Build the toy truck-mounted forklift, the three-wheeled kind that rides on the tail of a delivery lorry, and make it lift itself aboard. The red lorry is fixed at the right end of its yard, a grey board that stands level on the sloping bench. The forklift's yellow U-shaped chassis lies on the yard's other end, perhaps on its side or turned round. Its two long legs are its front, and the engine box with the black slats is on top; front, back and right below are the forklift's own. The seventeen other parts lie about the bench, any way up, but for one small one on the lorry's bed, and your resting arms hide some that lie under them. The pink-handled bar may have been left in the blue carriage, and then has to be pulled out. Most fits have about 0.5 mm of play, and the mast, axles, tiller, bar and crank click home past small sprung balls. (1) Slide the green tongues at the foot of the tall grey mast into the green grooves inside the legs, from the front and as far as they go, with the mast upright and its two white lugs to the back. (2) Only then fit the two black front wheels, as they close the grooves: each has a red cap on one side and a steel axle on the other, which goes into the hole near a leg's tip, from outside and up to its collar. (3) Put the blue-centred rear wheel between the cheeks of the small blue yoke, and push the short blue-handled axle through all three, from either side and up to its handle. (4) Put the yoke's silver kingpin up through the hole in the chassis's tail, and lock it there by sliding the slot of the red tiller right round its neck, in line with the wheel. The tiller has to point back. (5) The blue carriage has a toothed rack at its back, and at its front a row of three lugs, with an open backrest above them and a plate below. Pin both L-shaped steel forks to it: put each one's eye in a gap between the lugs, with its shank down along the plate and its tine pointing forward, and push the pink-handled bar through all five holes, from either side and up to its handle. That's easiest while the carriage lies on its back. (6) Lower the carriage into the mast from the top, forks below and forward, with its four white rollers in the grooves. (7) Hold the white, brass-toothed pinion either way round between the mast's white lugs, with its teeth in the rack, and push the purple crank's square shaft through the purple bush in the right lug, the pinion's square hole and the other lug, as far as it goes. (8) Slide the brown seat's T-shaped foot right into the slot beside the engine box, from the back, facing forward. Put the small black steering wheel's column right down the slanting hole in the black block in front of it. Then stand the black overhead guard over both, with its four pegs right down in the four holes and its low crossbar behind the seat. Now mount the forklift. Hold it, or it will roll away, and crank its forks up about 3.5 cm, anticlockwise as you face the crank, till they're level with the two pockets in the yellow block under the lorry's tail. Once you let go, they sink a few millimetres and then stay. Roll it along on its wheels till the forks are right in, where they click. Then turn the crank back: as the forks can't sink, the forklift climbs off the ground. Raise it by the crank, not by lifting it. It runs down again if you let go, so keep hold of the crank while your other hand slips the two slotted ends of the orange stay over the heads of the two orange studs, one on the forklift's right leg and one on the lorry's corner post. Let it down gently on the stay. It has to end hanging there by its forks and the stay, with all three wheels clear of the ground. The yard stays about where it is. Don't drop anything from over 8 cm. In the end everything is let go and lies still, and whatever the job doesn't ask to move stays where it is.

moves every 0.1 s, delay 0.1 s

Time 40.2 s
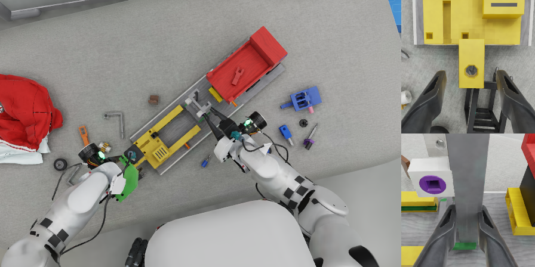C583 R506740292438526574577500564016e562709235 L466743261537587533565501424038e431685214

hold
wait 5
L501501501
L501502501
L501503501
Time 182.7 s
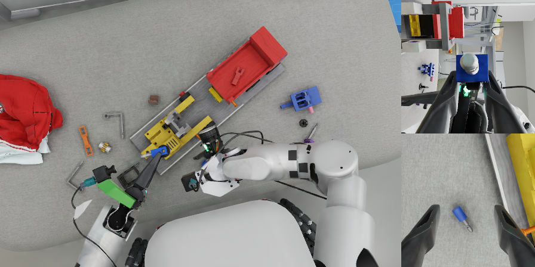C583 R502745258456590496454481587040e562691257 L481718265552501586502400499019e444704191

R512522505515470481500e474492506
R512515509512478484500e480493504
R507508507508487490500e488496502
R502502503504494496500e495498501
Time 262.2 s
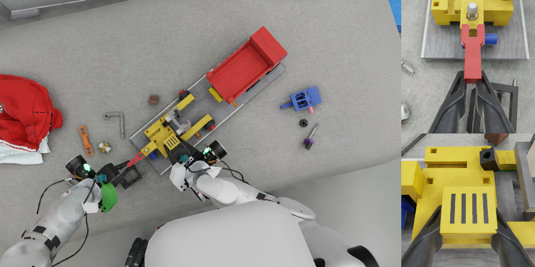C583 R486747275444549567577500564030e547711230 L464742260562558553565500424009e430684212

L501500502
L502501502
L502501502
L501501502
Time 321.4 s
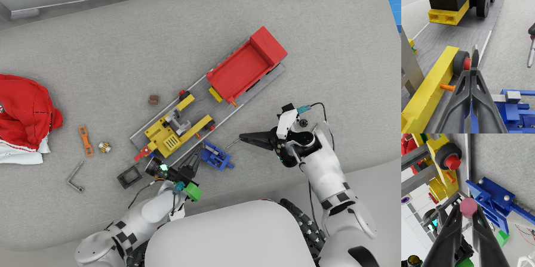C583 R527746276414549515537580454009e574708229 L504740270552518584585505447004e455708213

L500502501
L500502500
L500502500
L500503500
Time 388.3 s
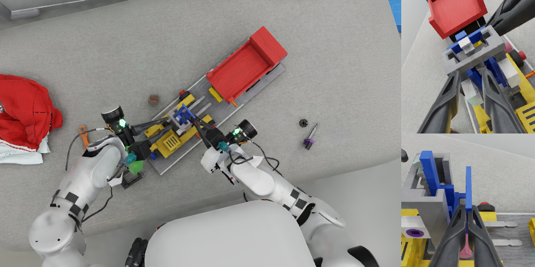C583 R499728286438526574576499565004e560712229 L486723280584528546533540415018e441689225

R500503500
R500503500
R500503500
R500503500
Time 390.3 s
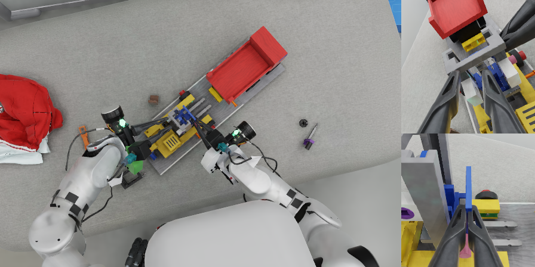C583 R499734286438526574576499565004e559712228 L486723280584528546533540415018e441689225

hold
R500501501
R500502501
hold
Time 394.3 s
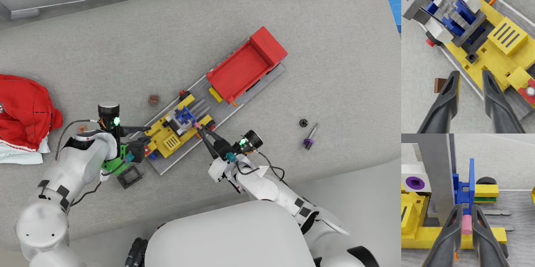C583 R503735281438526574576499565009e563712224 L474730275569568524494539408018e438677230

L478499498498503513500e498488501
L491499500499501505500e499495500
L498499501
hold
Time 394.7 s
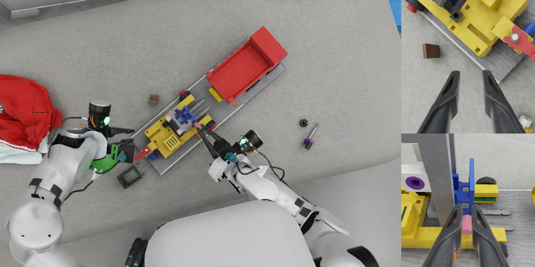C583 R503735281438526574576499565009e563712224 L467730274558579520485534407018e437672230

hold
hold
L496506499500501505500e501501501
L486522494498504516500e504505503
L473537489496508528500e508511505
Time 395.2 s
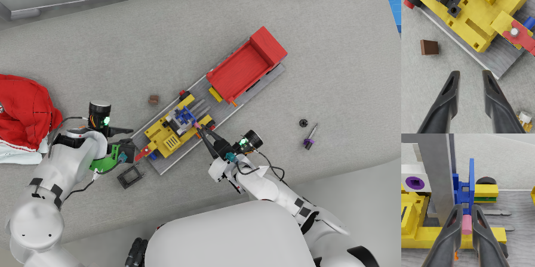C583 R503735281438526574576499565009e563712224 L465732274553583519481533407018e438673231

L463543487496512536500e510514506
L461538489497513537500e511515505
L467527493498511531500e509513504
L479515496499508519500e506509502
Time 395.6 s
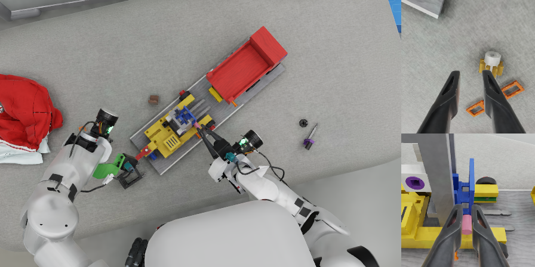C583 R503735281438526574576499565009e563712224 L448749270503599510452510413018e442677233

L492506498500503507500e502503500
L498502498
hold
hold
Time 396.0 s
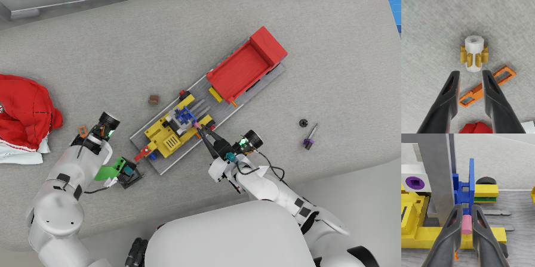C583 R503735281438526574576499565009e563712224 L446750269497599510449507414018e443679233

hold
L498500500499500500520
L498499501498500499520
L499500501498501499511
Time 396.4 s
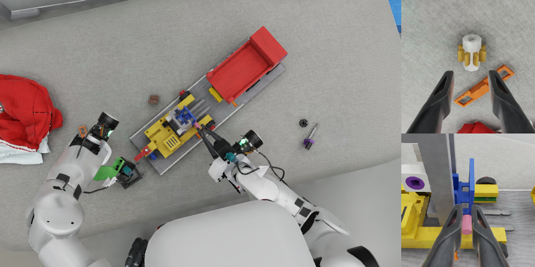C583 R503735281438526574576499565009e563712224 L446750269498600509449507414032e443679233

L499501501
L499503501
L499504500e507499506
L500502499e506498506
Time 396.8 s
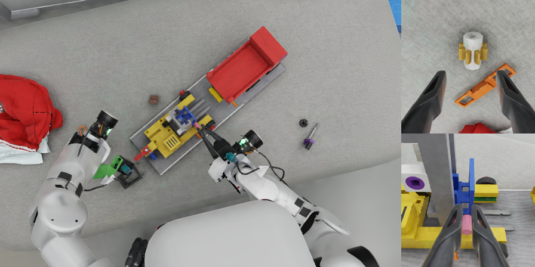C583 R503735281438526574576499565009e563712224 L445751269498600508449506414037e444680234

L500500502499501500500
L500502501
L500503500
L500503500
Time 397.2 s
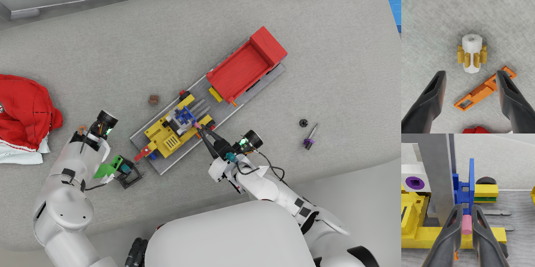C583 R503735281438526574576499565009e563712224 L445752270499600507449505414037e446680235

L500504500
L500504500
L501504499
L501503499
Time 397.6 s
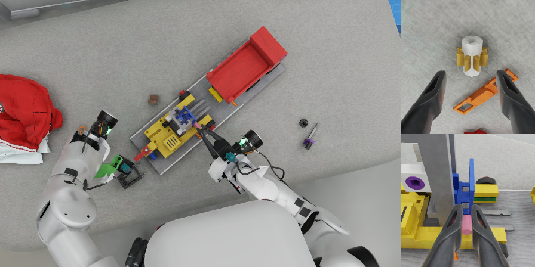C583 R503735281438526574576499565009e563712224 L445753270499600507449505414037e447681235

L500503500
L500503500
L500504500
L500504500
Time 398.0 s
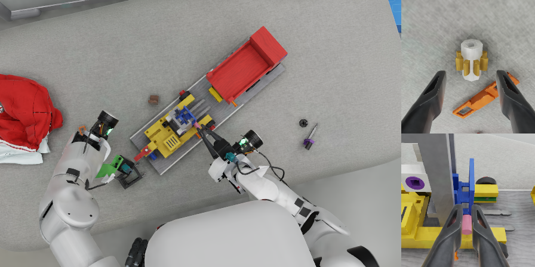C583 R503735281438526574576499565009e563712224 L445754270499600507449505414037e447682235

L501502499
L501502499
L500503500
L500504500
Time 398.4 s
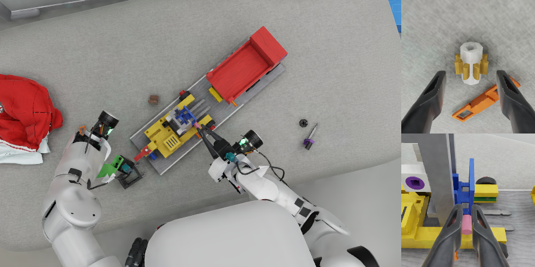C583 R503735281438526574576499565009e563712224 L445755270499600507449505414037e448683236

L500502500
L500502500
L501503500
L501503499
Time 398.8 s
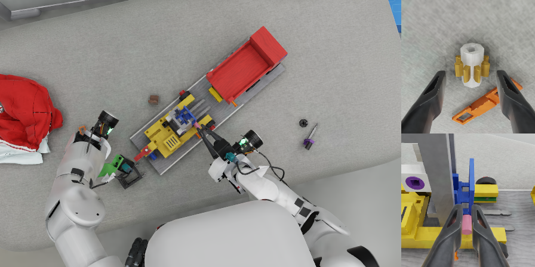C583 R503735281438526574576499565009e563712224 L445756270499600507449505414037e449684236

hold
hold
hold
hold
L500500500499500500463
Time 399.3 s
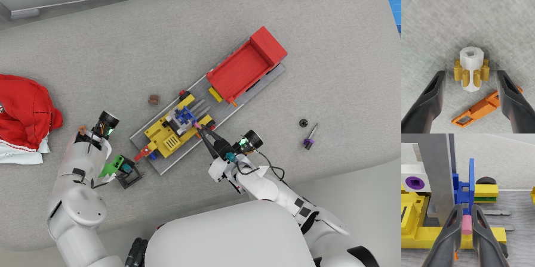C583 R503735281438526574576499565009e563712224 L445756270499600507448505414037e450685236

L500500500499500500463
L500501500500500500478
L500501499500500500481
L500500499500500500481
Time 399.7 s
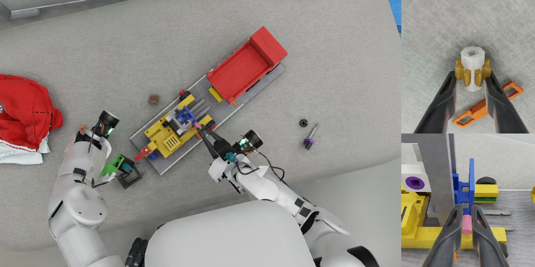C583 R503735281438526574576499565009e563712224 L445756270499600507448505414021e450685236

L500500499500500500481
hold
hold
hold
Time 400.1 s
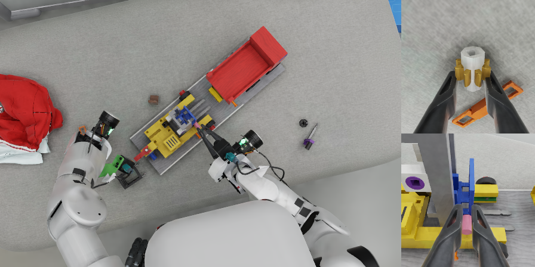C583 R503735281438526574576499565009e563712224 L445756270499600507448505415021e450685236

hold
L500497500
L500494500
L499489501
L499486502
L499487502
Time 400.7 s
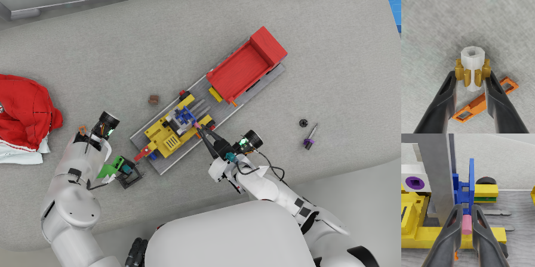C583 R503735281438526574576499565009e563712224 L445754269499600506448505415021e448682236

L499489502
L499493502
L499497502
hold
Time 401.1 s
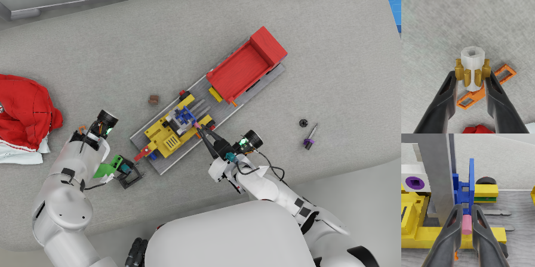C583 R503735281438526574576499565009e563712224 L445751270499600506448505415021e445679235

L499499501
hold
L499499501
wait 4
R503501502499503501500e499500498
R513503505496510503500e499501493
R525507508491518505500e498502485
R539511508487526506500e497502478
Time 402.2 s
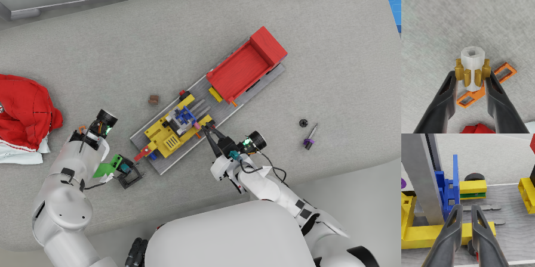C583 R508736283445528579583504556009e563713222 L445750270499600507448505414021e445679235

R552517504483532507500e497502473
R563524496481536507500e496500470
R571528486481538505500e496498469
R573529476481537503500e496496469
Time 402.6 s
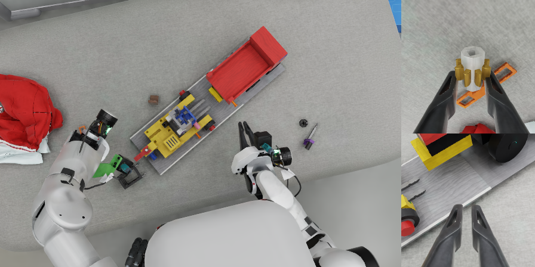C583 R532744283484545588598520507009e561713211 L445750270499600507448505414021e445679235

R568527468482534502500e496495472
R559522465485530501500e497494476
R545515468488523501500e498495481
R526509479493513501500e498496489
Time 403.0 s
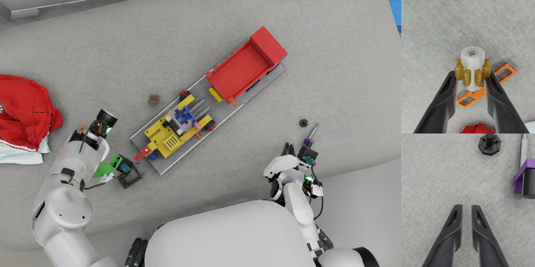C583 R559754271522565573588518457009e560711201 L445750270499600507448505414021e445679235

R509503492497505500500e499499496
R501501498
hold
hold
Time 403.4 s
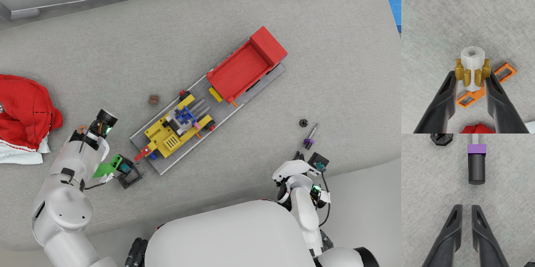C583 R564755267528569567585516449009e560710198 L445750270499600507448505414021e445679235

hold
R502501501e501500501
R507503503e505501503
R509503504e507501504
R505501502e504500502
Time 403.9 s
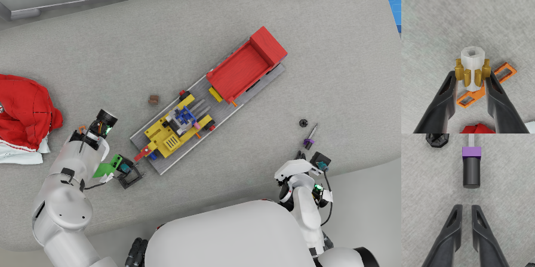C583 R565756267527569567584516449009e561710199 L445750270499600507448505414021e445679235

hold
hold
hold
hold
R500500500501500500518
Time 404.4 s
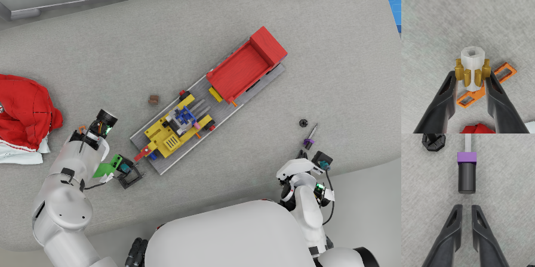C583 R566756268527569567585516449009e562710199 L445750270499600507448505414021e445679235

R500499499500501500518
R500501499499501500509
R500501502
R500502503
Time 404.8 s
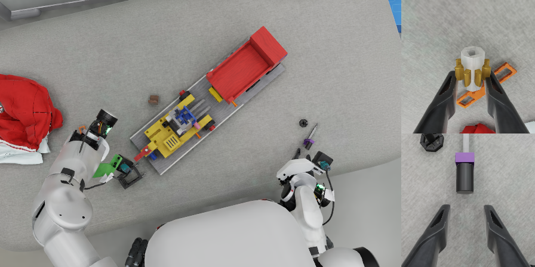C583 R566756268528569567584516449026e562710199 L445750270499600507448505414021e445679235

R501502502
R501502502
R501501502
R501501502
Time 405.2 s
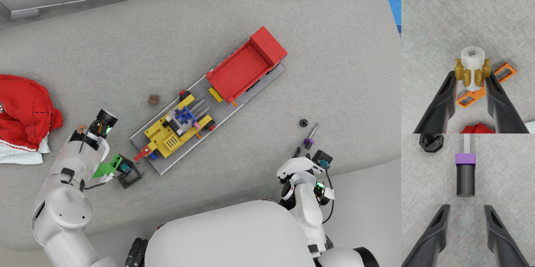C583 R566757268528569567584516449026e561711200 L445750270499600507448505414021e445679235

R501501502
R501502502
R501502503
R501501503
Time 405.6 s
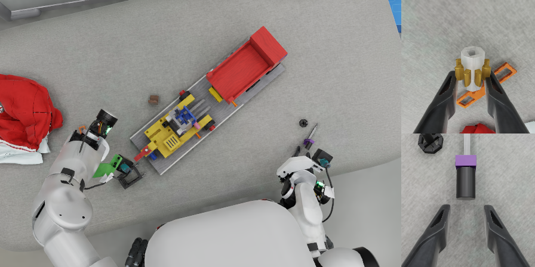C583 R567758269528569567584516449026e561711201 L445750270499600507448505414021e445679235

R501501503
R502502502
R502502502
R501502502
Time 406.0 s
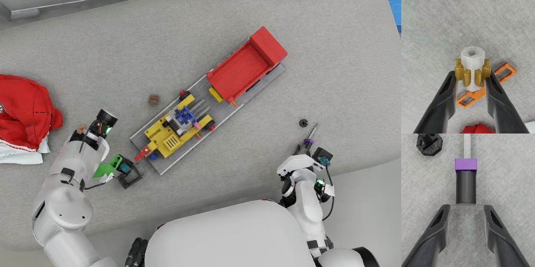C583 R567759270528569567584516449026e561711202 L445750270499600507448505414021e445679235

R501501503
R501501503
R501502503
R501502502
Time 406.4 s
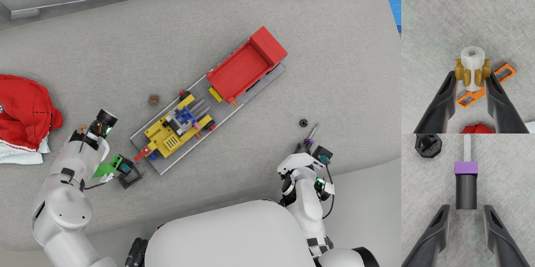C583 R567760271528569567584516449026e561712203 L445750270499600507448505414021e445679235

R502501502
R502501503
R501502503
R501502503
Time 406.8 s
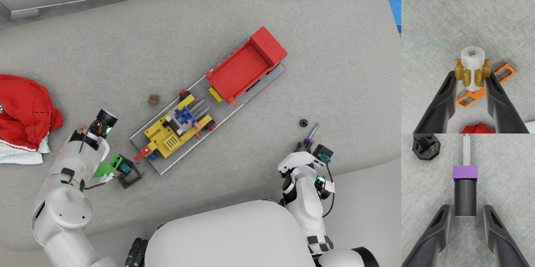C583 R568761272528569567584516449026e561712204 L445750270499600507448505414021e445679235

R501501502
R501501502
R501501502
R501501502
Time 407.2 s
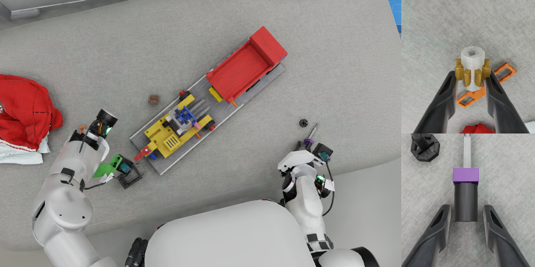C583 R568761272528569567584516449026e561712205 L445750270499600507448505414021e445679235

R501501502
R501501502
R502501502
R502501502
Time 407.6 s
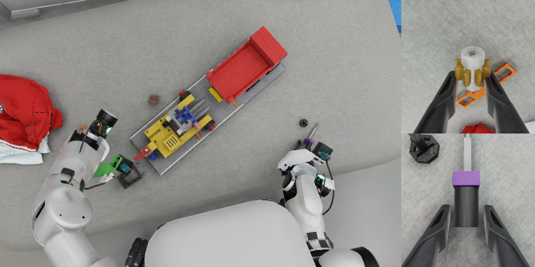C583 R568762273528569567584516449026e561712206 L445750270499600507448505414021e445679235

hold
hold
hold
hold
R500500500500501500474
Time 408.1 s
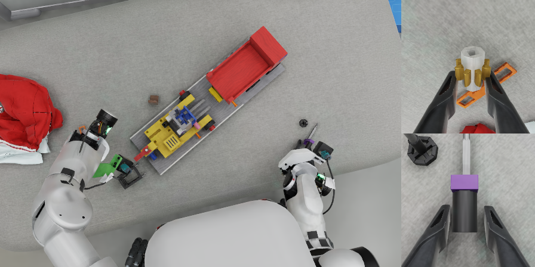C583 R568762273528569567584516449026e561712206 L445750270499600507448505414021e445679235

R500500500500501500474
R500500500500500500488
R500500500500500500490
R499500500500500500490
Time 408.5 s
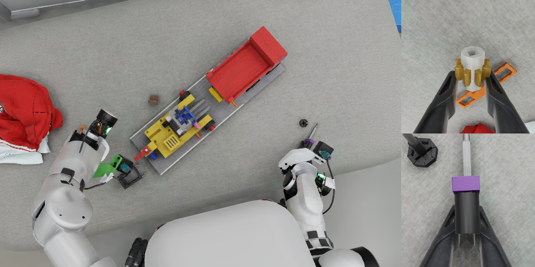C583 R568762273528568567584516448011e561712206 L445750270499600507448505414021e445679235

R500500500500500500490
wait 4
R500497500
R500494500
R500490500
R500487500
R500489499
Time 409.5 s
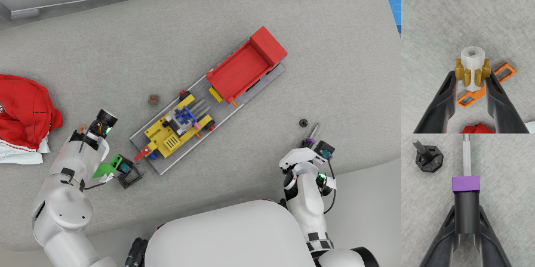C583 R568759273528569567584516448011e562712205 L445750270499600507448505414021e445679235

R500491499
R500495500
hold
hold
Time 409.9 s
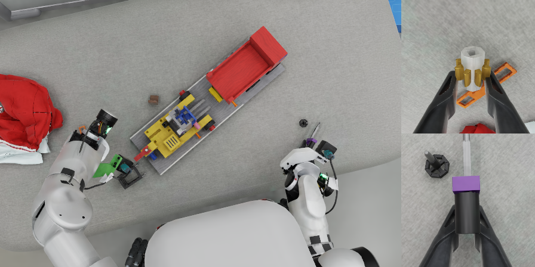C583 R568756273528568567584516448011e563712204 L445750270499600507448505414021e445679235

hold
L503499500500501498490e498500499
L510498499502502493490e494499496
L520497498506504487490e489498492
L527491500510507483490e485496488
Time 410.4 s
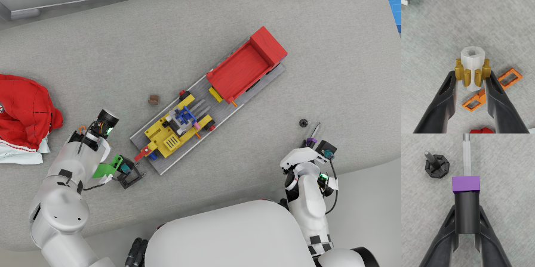C583 R568756273528568567584516448011e563712204 L450749270510599511446515417021e443678233

L530482503513508482490e483496486
L529475506515508483490e483495484
L525471507516507485490e485495485
L519473506514506488490e489496488
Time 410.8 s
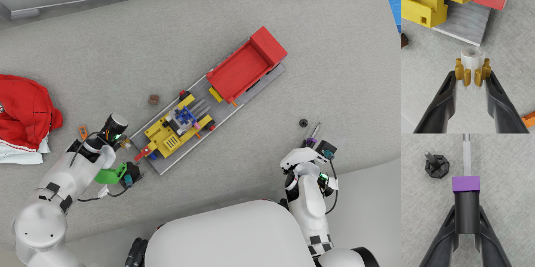C583 R568756273528568567584516448011e563712204 L462739273536589529445546430021e437676228

L511483504509504493490e493498492
L505494501503501497490e498500497
hold
hold
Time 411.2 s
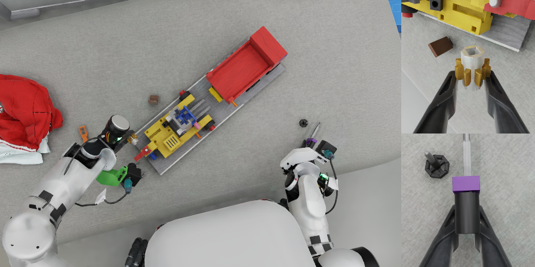C583 R568756273528568567584516448011e563712204 L465734274542584535446554436021e434675226

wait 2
L503502500502501499490e500503500
L512502504507503495490e502509499
L522503507513504490490e504516498
L529503508517505486490e506521497
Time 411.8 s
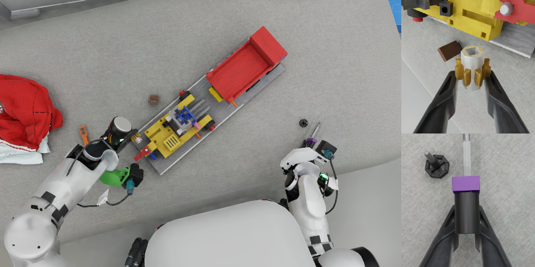C583 R568756273528568567584516448011e563712204 L470735276550576542448565445021e435679225

L532501506519505485490e508525495
L530498503519503484490e508525492
L525497500517502484490e508523491
L518497499513501488490e507518492
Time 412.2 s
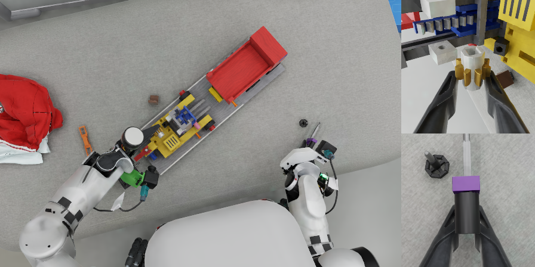C583 R568756273528568567584516448011e563712204 L480734278566551556462586467021e438687223

L510499498507500493490e504511495
L504500499503500497490e502504498
hold
hold
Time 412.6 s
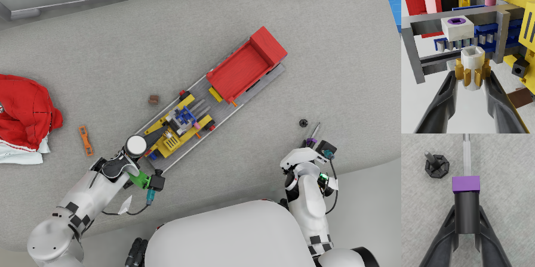C583 R568756273528568567584516448011e563712204 L484733278570539560470592476021e439691221

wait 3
R499497500501498500490e502499498
R496489501502493500490e507497495
R490481500502487500490e514495491
R484474497503481500490e519492488
